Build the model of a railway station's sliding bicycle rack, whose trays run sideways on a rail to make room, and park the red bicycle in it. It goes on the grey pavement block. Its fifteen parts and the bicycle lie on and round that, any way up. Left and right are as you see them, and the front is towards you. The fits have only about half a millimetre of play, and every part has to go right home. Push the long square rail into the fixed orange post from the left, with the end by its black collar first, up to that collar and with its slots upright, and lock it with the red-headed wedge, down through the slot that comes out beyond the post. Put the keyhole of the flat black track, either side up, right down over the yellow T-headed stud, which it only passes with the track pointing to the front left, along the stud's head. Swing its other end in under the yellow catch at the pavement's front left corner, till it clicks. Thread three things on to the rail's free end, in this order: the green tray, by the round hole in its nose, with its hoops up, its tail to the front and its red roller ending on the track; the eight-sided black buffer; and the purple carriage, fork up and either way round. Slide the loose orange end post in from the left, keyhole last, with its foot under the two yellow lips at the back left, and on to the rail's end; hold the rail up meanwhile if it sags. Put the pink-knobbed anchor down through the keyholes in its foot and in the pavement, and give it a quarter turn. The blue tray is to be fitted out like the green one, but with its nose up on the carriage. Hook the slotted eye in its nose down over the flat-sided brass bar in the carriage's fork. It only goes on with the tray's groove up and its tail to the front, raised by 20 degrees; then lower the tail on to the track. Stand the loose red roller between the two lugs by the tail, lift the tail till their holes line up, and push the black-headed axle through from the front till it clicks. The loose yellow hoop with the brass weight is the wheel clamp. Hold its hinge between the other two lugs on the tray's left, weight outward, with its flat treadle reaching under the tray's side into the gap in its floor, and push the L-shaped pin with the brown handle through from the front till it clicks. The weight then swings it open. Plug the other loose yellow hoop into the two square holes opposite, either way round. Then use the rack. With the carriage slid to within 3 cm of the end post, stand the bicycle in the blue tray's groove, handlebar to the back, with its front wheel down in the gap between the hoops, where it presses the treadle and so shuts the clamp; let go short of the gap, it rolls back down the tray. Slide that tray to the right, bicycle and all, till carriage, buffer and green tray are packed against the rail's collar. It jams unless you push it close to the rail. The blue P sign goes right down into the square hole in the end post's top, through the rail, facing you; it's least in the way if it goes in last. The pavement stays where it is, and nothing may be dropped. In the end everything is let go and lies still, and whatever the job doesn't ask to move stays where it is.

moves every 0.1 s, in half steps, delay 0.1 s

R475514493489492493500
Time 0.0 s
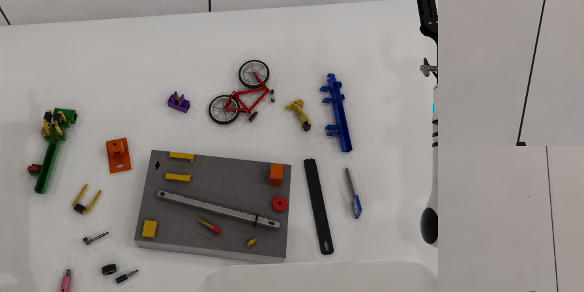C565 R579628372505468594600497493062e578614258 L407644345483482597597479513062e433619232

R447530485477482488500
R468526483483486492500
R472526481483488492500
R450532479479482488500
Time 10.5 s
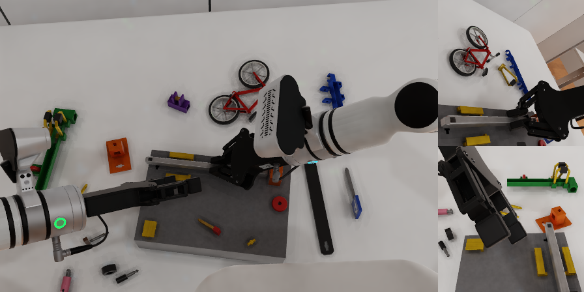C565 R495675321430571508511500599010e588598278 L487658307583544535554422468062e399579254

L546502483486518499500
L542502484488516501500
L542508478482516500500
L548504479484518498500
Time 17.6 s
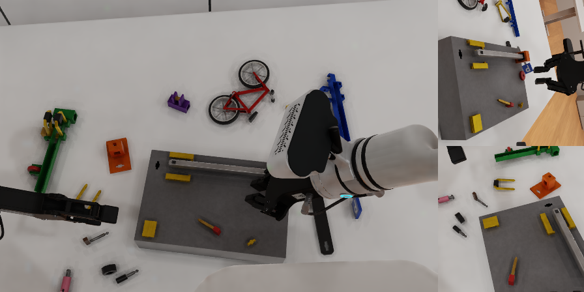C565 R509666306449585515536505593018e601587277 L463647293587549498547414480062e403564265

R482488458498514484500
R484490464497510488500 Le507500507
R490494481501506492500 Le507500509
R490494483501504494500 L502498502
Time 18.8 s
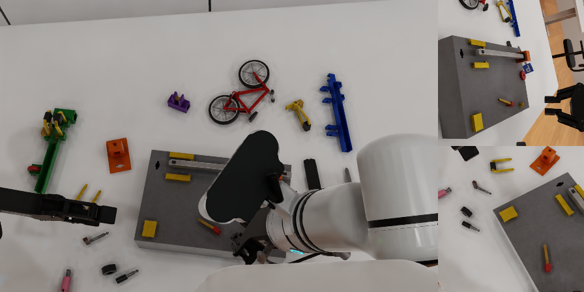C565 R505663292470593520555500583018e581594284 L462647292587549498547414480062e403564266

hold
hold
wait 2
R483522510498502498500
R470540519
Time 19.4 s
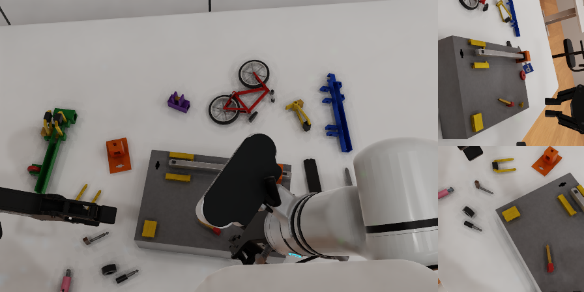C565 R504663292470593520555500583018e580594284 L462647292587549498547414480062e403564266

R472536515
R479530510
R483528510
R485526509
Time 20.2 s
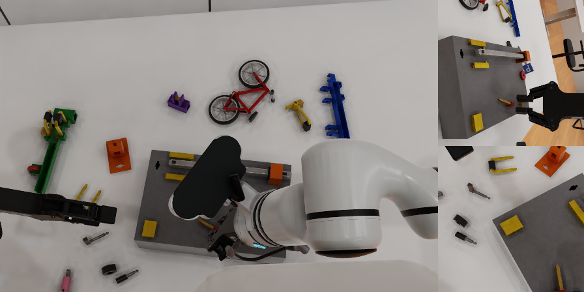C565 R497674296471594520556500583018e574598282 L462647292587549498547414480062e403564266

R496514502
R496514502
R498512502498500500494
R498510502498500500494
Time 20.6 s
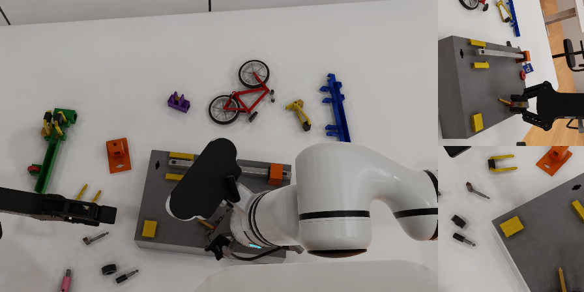C565 R496677297471594519556500583017e573598282 L462647292587549498547414480062e403564266

R498506500500502500485
R498502498500500502488
R500502498500500500495
R502502500500500500495
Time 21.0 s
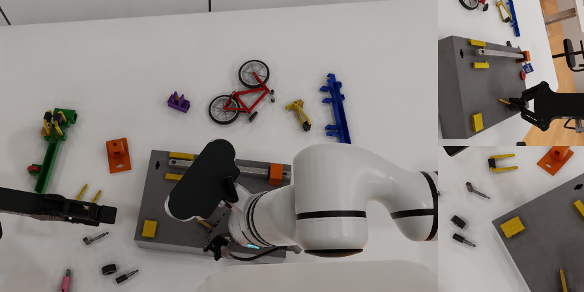C565 R496678297471594519556500583006e573599282 L462647292587549498547414480062e403564266

R502500500500500500495
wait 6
R502472502498506504495
R504444504495512508496
R507450511493522511496
R511466511488530515496
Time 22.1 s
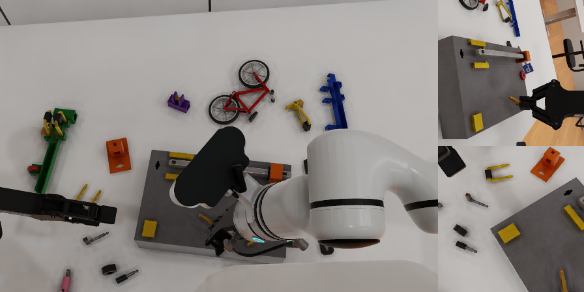C565 R496670297468593519563506578006e577598281 L462647292587549498547414480062e403564266

R517478510486532517496
R517484512486532517496
R513486511486532517495 L520510504511508509500
R511486511486530519495 L539520508522516520500
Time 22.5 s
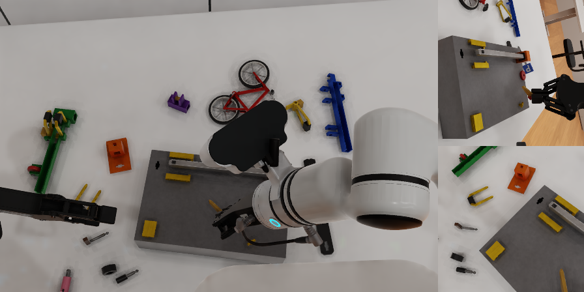C565 R500666300461590518577522559006e584600278 L464648293586551498549416476062e404561267

R513488509486530519495 L549518511524520523500
R515490510484532516495 L545518513524520523500
R513490509482530516495 L547520511524522525500
R511490511482530518495 L547520511524522525500
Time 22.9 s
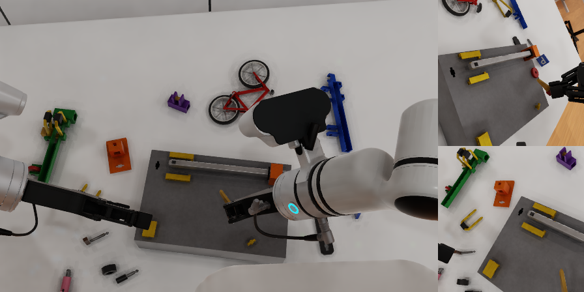C565 R502664301454587517584536541006e589602272 L472652294577564496557429458062e409554271

R513492511482530518495 L547520511524524523500
R515494512482530516495 L547522511522526522500e563466537
R515494512480530516495 L552522507520528522500e576470540
R513492511480530516495 L554520508518526524500
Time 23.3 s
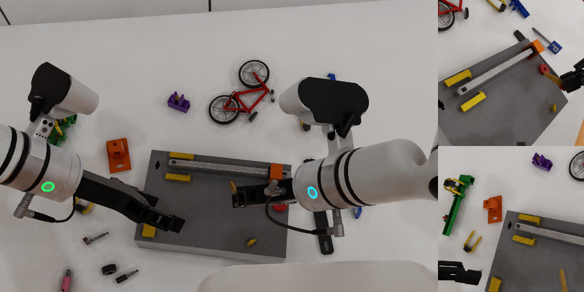C565 R504662303447583516585551517006e594604266 L481657297564577496558448438062e419547277

R513494511480530516495 L554522508518528524500
R513494509480528518495 L552522507516530522500
R515494510478528518495 L550524505514532522500
R515496512476528516495e516500482 L547524509516532524500
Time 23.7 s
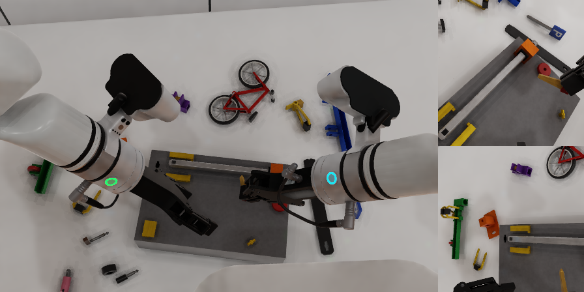C565 R507660305440579516579561492006e597605260 L491662299550587494552465422062e437543282

R513494513476526516495 L549524509514532524500e628492505
R513494513478526516495 L552524507512532523500e633498496
R515494512476528516495 L552524507512534523500
R513494509474526517495 L552524505510534523500
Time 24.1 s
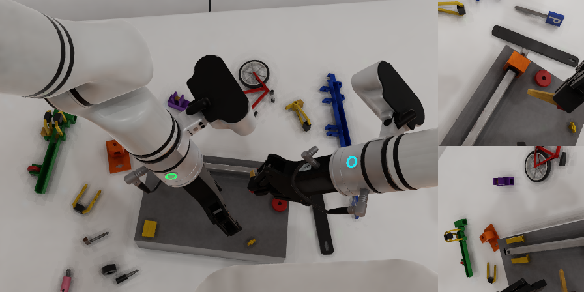C565 R509659307434574515567566467006e599606257 L501667301533594494538481409062e460542283

R511494511474524517495 L530514503507520515500
R513496511474524515495 L510504499502508504500
R511494509474524515495 L496502500
R511494509474524517495
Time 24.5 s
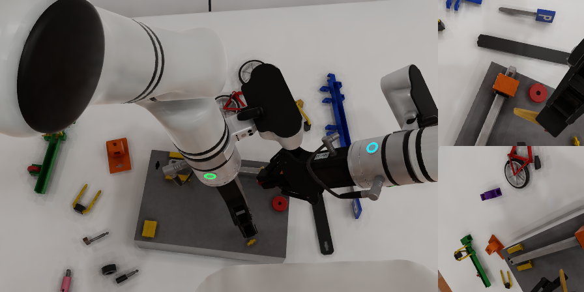C565 R512657310428568514549564441006e600606254 L506669302525597493528486405062e473544281

R511496509472522517495
R513496509470522515495 Le511500495
R511496509472522515495 Le511500495
R509494509472520517495
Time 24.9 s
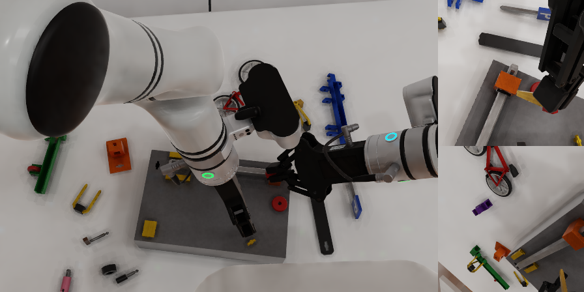C565 R515657312423563513533557425006e600607252 L505669302524597493528486405062e473544281

R511498507470520517495
R511498509470520515495
R509498509470518515495
R509498511470518515495
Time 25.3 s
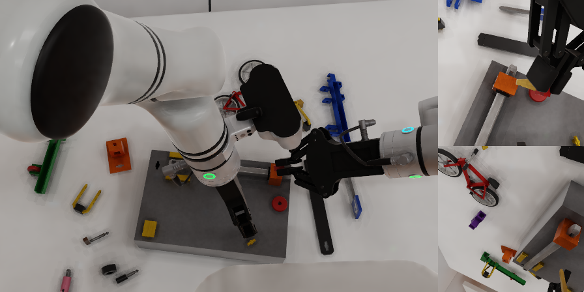C565 R518656313418556512515542410006e600607252 L506669302525597493528486405062e473544280

R509498511468518517495
R509498511468516517495
R509502511468516515495
R507504511470516515495
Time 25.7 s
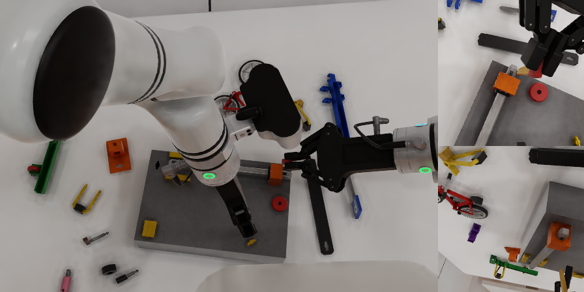C565 R521657316413549511497518402006e599607255 L506669302525597493528486405062e474544280

R505512507474512513495
R503516506481508510495
R499514506485506507495
R498508504489506505495
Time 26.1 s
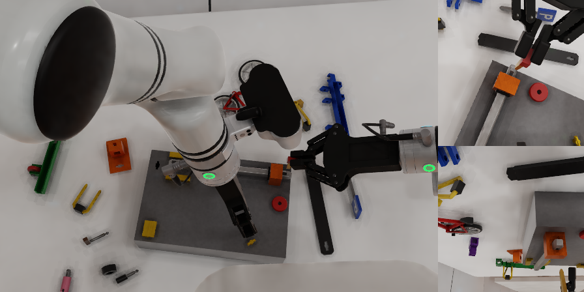C565 R522659317411545511490504401006e597607258 L506669302525597493528486405062e474544280

R496508502494502503495
R496512500
R496512502
R494506499
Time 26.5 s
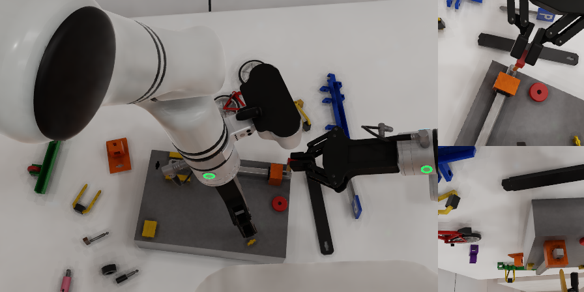C565 R523663317411544511488500401006e595607259 L506669302525597493528486405062e474544280

R494502499
R496500500
hold
R496498502
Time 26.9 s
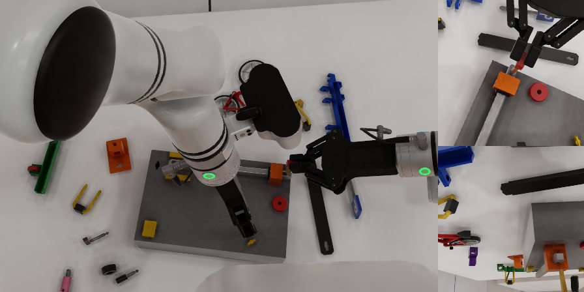C565 R523663317411544511488499401006e595607260 L506669302525597493528486405062e474544280

R496498502
R496496502
R496498500
hold
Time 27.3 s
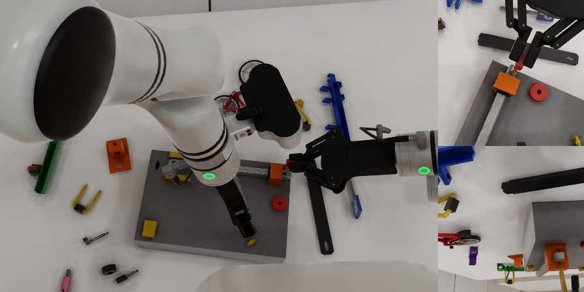C565 R522663317411544510488500401006e595607260 L506669302525597493528486405062e474544280

hold
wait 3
R500502500502500502495
R500504500
R500504500
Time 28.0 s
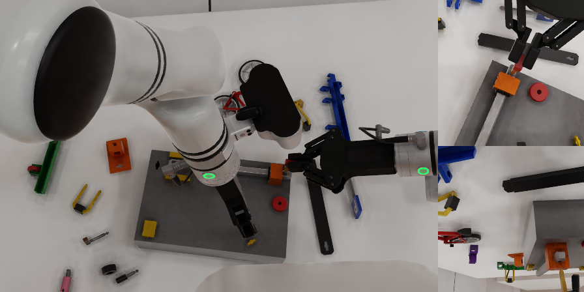C565 R522663317410543511488500401006e594607260 L506669302525597493528486405062e474544280

R500504500
hold
R500504500
hold
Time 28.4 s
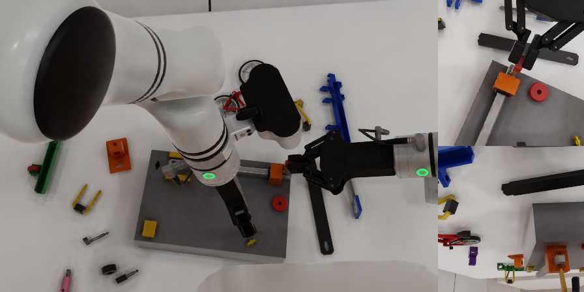C565 R522664318410543511488500401006e594607260 L506669302525597493528486405062e474544280

R498502500
R498502500
R500504500
R500504500
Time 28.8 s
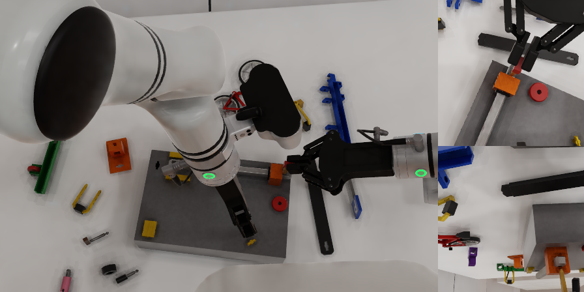C565 R522664317410543511488500401006e594607261 L506669302525597493528486405062e474544280

R500504500
hold
R500502502
R500502502
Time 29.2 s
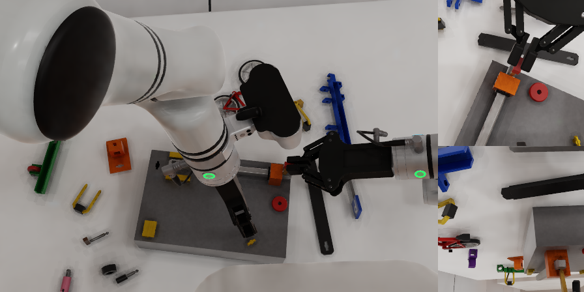C565 R522665318410543511488500401006e593607261 L506669302525597493528486405062e474544280

R500504500
R500504500
R498504500
R498504500
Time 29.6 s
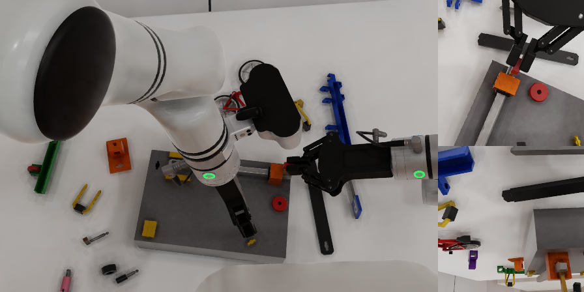C565 R522666318410543511488500401006e593607261 L506669302525597493528486405062e474544280

hold
hold
hold
hold
